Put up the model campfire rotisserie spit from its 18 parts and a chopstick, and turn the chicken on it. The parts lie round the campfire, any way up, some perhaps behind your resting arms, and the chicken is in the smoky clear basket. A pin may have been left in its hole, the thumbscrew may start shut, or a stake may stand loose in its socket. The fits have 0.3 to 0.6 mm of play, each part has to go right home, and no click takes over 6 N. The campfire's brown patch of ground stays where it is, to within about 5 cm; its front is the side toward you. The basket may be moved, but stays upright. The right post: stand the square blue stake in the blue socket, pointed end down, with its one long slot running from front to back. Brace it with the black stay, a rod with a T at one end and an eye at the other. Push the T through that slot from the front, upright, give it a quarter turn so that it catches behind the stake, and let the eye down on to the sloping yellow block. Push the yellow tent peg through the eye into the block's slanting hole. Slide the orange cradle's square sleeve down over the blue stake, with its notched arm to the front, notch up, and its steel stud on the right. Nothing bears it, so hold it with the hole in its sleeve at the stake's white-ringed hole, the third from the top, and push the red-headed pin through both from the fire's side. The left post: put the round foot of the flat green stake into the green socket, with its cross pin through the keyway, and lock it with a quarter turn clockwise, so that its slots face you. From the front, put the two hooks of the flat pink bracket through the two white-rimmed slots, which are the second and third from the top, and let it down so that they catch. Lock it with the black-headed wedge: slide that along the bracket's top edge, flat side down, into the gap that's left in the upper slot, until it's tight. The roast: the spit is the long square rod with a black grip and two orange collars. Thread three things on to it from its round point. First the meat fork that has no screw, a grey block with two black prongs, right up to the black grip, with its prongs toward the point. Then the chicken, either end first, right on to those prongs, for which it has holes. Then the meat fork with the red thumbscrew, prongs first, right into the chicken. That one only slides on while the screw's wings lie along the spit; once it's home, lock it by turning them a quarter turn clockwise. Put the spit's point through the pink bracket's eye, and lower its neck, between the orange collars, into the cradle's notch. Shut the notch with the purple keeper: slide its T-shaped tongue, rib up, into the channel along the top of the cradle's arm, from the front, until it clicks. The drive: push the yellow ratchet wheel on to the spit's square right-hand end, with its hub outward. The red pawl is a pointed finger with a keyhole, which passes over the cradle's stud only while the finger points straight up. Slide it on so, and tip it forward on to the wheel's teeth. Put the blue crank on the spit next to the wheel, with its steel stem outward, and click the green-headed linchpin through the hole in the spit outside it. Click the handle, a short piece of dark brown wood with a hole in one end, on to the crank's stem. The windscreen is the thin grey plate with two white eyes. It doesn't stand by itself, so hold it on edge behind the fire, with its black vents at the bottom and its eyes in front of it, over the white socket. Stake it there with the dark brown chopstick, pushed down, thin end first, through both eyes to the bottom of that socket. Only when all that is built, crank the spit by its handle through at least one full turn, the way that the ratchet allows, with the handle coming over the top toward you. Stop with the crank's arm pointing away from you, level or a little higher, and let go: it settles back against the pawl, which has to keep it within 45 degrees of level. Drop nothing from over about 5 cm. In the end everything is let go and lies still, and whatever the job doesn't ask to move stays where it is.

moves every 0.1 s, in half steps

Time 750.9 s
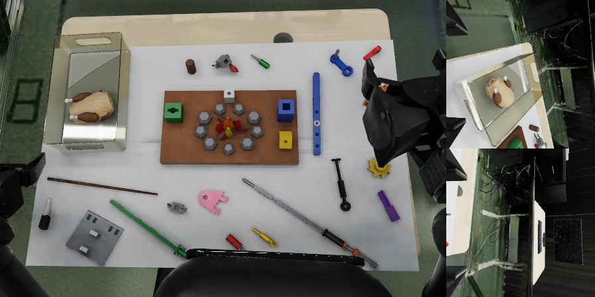C573 R562644336489525596599501511105e579675218 L391677310529558576593503463105e425676210

R493518497500488485460
R483534494501476470460
R478556490498466453460
R475562488497460444460
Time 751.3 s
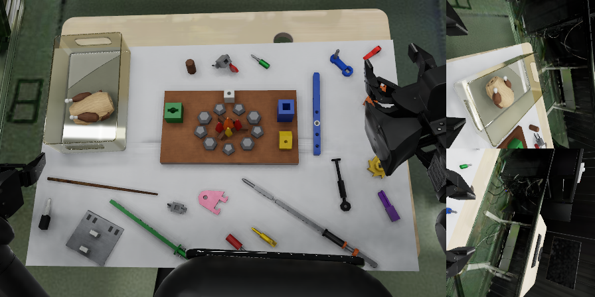C573 R559649335478527594593477529060e595667214 L391677310529558576593503463105e425676210

R475562488497456439465
R475560488498454437476
R479554488500454438490
R481552489498454437500
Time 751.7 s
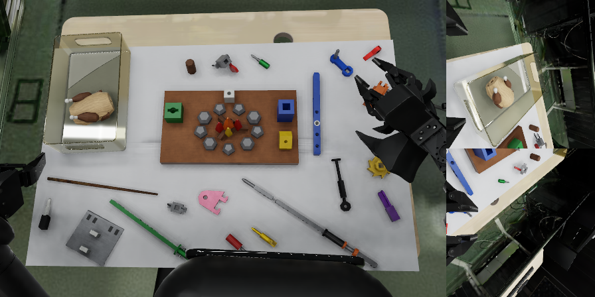C573 R554660333463540584561442554031e618648216 L391677310529558576593503463105e425676210

R484546492498454437500
R484540492501452436500
R485538493503454437500
R485538493502454439500
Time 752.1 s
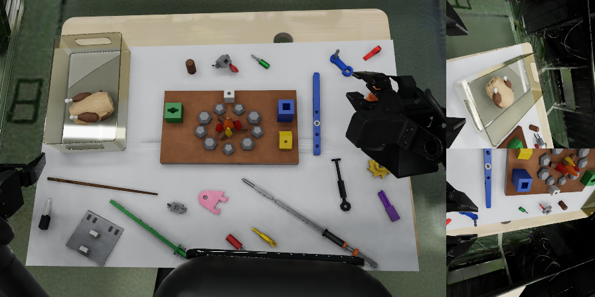C573 R550668331459558571509425566031e626632226 L391677310529558576593503463105e425676210

R485536495501454441500
R486534498504456440500
R485534500504456440500
R479534497502454444500
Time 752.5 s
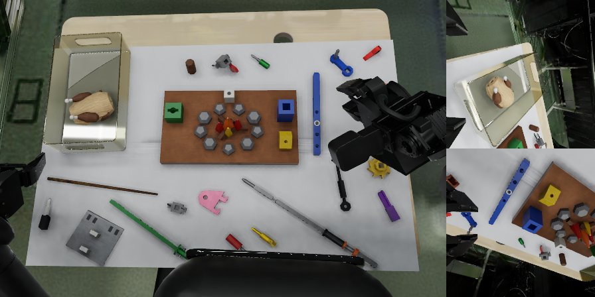C573 R547676329467574558455433559031e625631235 L391677310529558576593503463105e425676210

R480534500502454444500
R480534500503456442500
R478536499503454442500
R477538498503454442500
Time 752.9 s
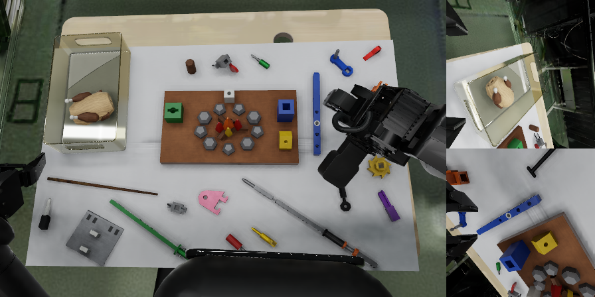C573 R544685328484585551415462536031e619634245 L391677310529558576593503463105e425676210

R477542498502456444500
R473544496501458445500
R475540497502466457500
R476534495503472466500
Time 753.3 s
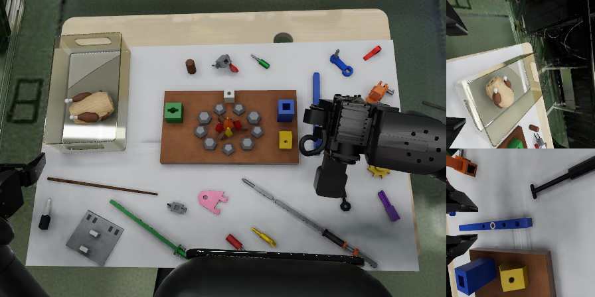C573 R540693327501587550401495511031e611637255 L391677310529558576593503463105e425676210

R488520497500484480500
R494506499498494495500
hold
hold
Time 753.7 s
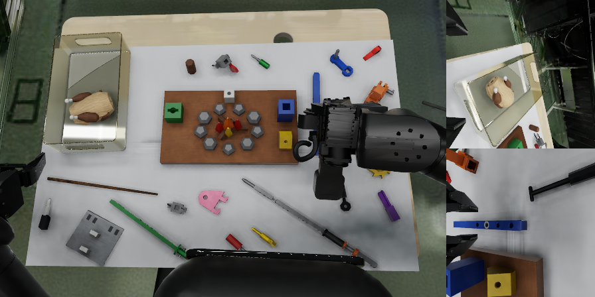C573 R539695326503587550400500506031e609638258 L391677310529558576593503463105e425676210

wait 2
R496508505502500501500
R494514508504498500500
R497526512
R500532513
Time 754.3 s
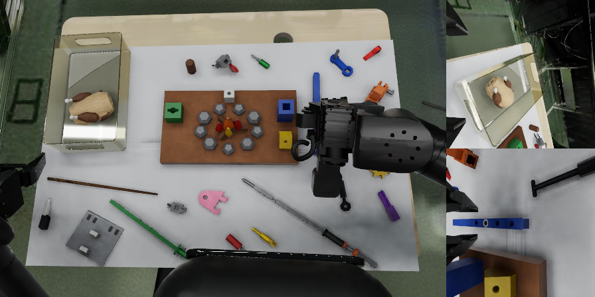C573 R539698329503586552400500505031e608639258 L391677310529558576593503463105e425676210

R501528512
R500522509
R498514504
R498508499
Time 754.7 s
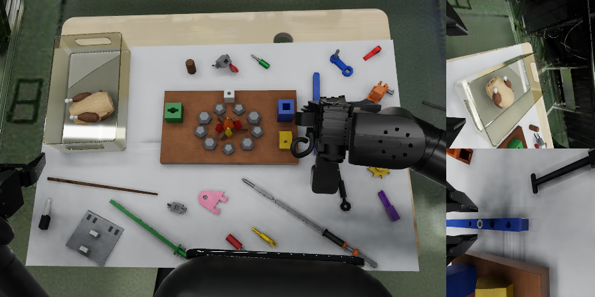C573 R539701331503586552400500506031e607640259 L391677310529558576593503463105e425676210

R499504497
hold
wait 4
R501500498500500500469
R500500500500500500469
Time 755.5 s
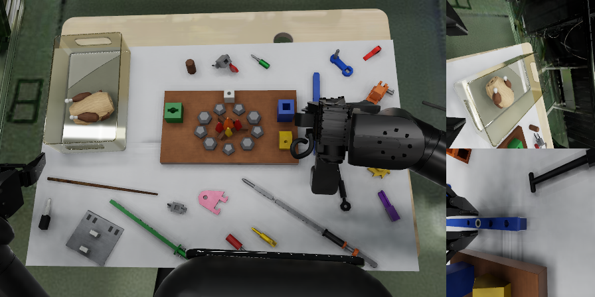C573 R539701330503586551400500505017e607640259 L391677310529558576593503463105e425676210

R500500500500500500480
R500500500500500500487
R500500500500500500487
R500500500500500500487
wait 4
R500480500 L533500509502506514500
R500460500 L569498519505512527500
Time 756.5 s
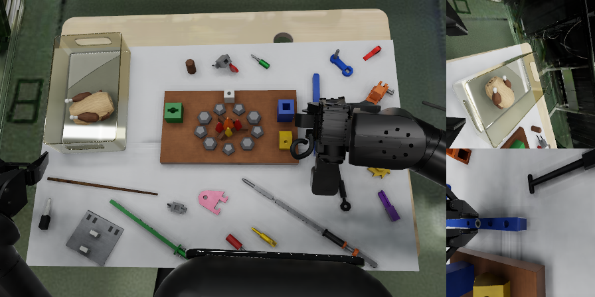C573 R539700330503586550400500505014e607639259 L395677311526559577592510462105e425676208

R498438504501502503490 L606496527507522543500e498492446
R497426507500504504490 L620496531510526555500e472482441
R481428507496512518490 L631498527508532563500
R467432505490520531490 L631500527509534566500
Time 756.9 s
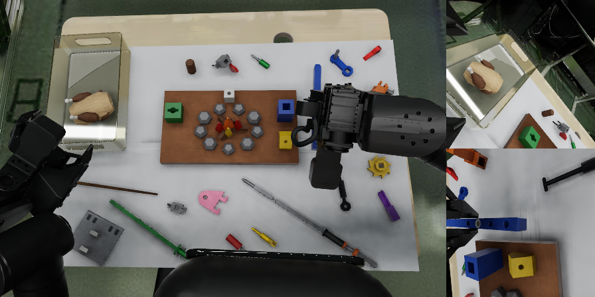C573 R536688330498588547401492512014e608637260 L416676318512562578572548450105e421674201

R459442503482528543490 L626498528509534566500
R448450502478534552490 L621502525509534566500e442484535
R452454504473538554490 L617500528509534566500e455490554
R458454505470538555490 L614502526509532566500
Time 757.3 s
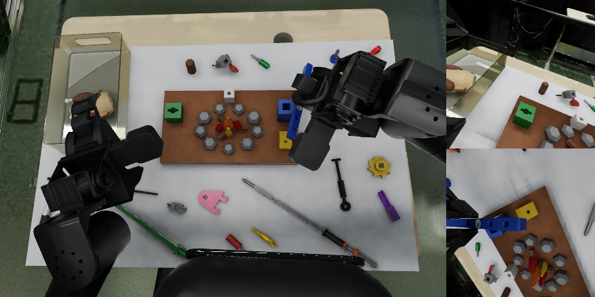C573 R526678329475591534416463539014e607639259 L437675324498559581528578444105e412671207

R465452508466540555490 L615502527509532566500
R472454507464540554490 L613504528508532568500
R481456507463538551490 L615502531508532568500
R487458505459538550490 L620502531508532568500
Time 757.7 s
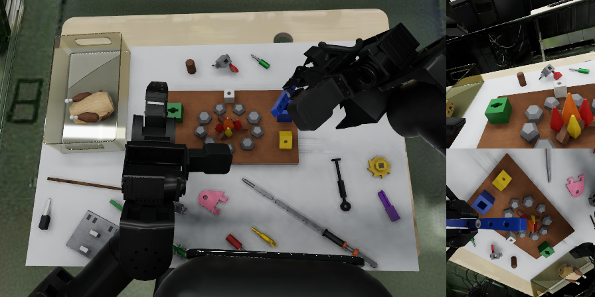C573 R521669330449584520448452570014e605643257 L460674330489549586474582450105e416673221

R494458504458536549490 L622498532510528564500
R497460501456534548490 L621498534510526560500
R504462500451532548490 L604498528507520543500
R506464496450530547490 L583498525504514530500
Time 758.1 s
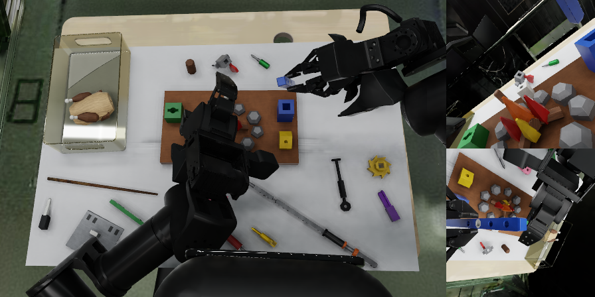C573 R520661329426567508482468593014e603649254 L482673336487540591438569461105e425675233

R512470492451528544490 L544500514501508516500
R513474491452524542490 L514500504
R512492492465518532490
R509510495477512522490
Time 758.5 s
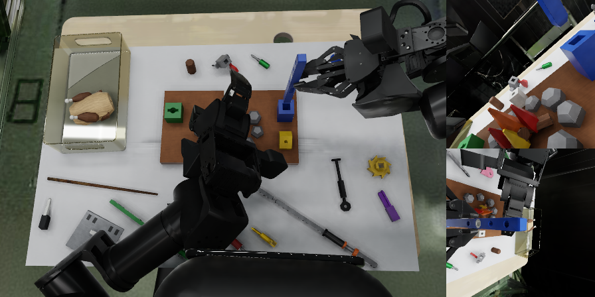C573 R522657327412548503501494600014e601654250 L486673337488539591435566463105e428675236

R504522495486506511490
R503524499493502506490 Le492494512
R500512500 Le492494512
R500504500
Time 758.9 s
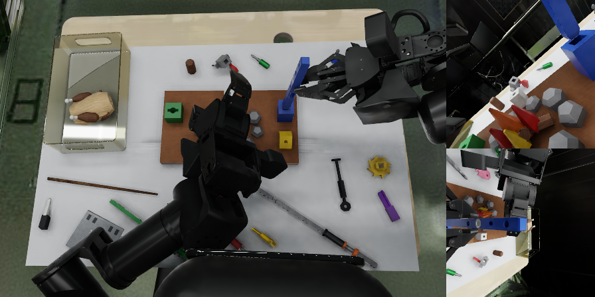C573 R523661327411545503503499600014e600656248 L486673337488538591434566463105e427674237

hold
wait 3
R499498502501500489490
R500500504502500477490
R500498504504500482490
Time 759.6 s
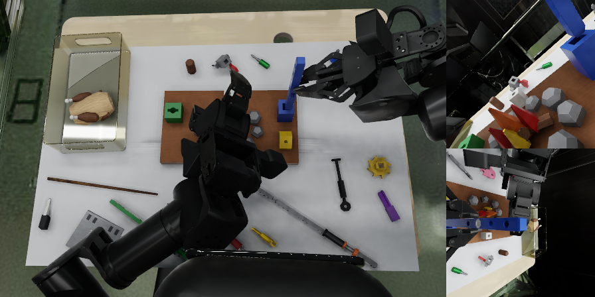C573 R523661328415552503503499600014e600654250 L486673337488539591434566463105e427674237

R499502502503498495490
R502510501
R502512501
R500514500
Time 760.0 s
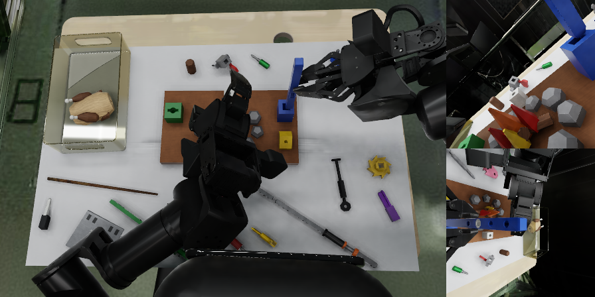C573 R523662328415553503502498600014e601653250 L485673337488539591434566463105e427674237

R500514500
R500514500
R500518500
R502522501
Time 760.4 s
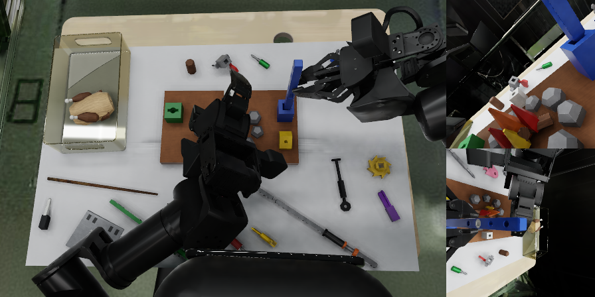C573 R522663328415552503502497600014e601654250 L485673337488539591434566463105e427674237

R504524500
R504518500
R504518500
R503510499
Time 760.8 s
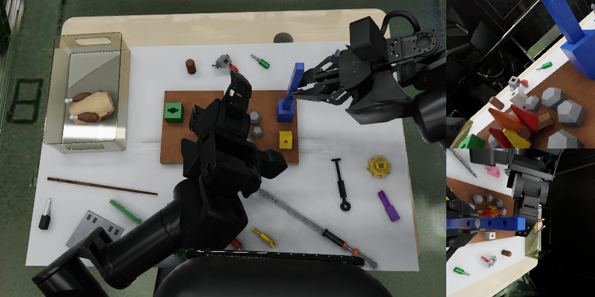C573 R523666328415553503502497600014e600654249 L485673337488539591434566463105e427674237

R503508499
R502506501
R502506501
R503506499
R501504498
R501504498
R503504499
R503504499
R501504498
R501504498
R503504499
R503504499
R500498500
R500492500
R500490500
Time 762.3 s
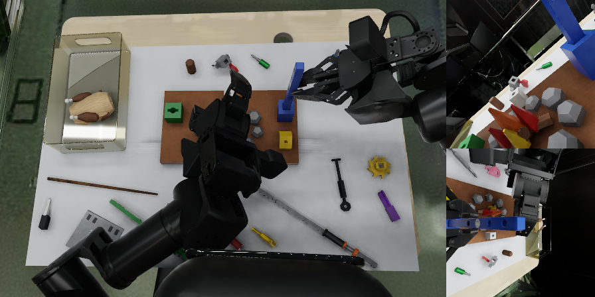C573 R523666328415553503503498600014e600654250 L485673337488539591434566463105e427674237

R501486498
R501490498
R501494498
hold
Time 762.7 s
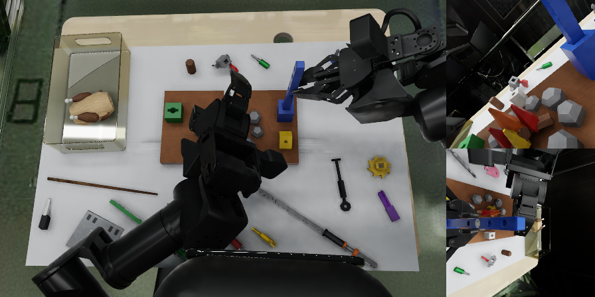C573 R523664328415553503502498600014e600654250 L485673337488539591434566463105e427674237

hold
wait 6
R501502498499498497490
R503504497497498492490
R503506499497500492490
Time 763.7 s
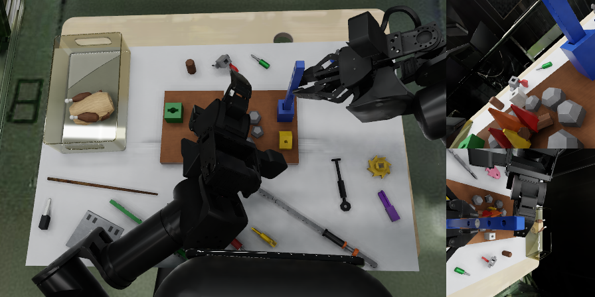C573 R523664328417555502502498600014e601653251 L485673337488539591434566463105e427674237

R503506499
R503510499
R503516499
R503518499
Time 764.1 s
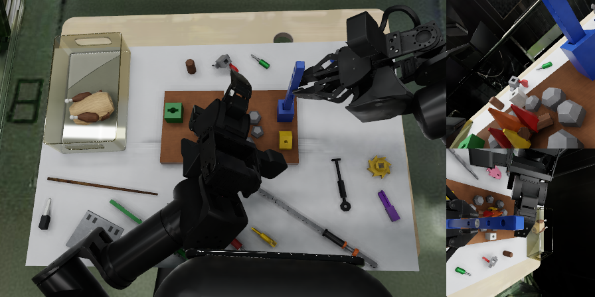C573 R523664328417556502501498600014e601653251 L485673337488539591434566463105e427674237

R503522499
R503522499
R503522499
R501516498
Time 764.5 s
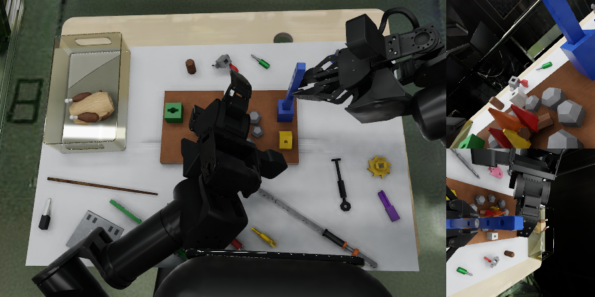C573 R523666328417556502501498600014e601653251 L485673337488539591434566463105e427674237

R501512498
R501512498
R501512498
R501510498
R501510498
R501508498
R501508498
R501508498
R501508498
R501508498
R501508498
R501508498
R501508498
R501508498
R501500498
R503492499500500500490
R503490499
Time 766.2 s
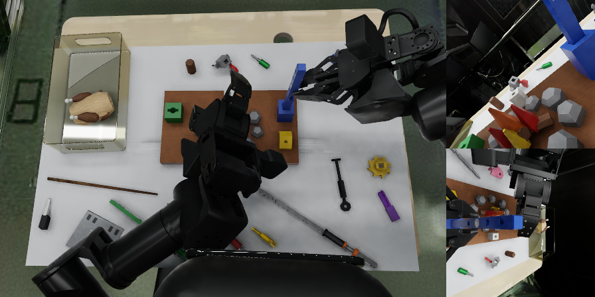C573 R523666328417556502502499600014e601653251 L485673337488539591434566463105e427674237

R503486499
R503486499
R503486499
R500486500
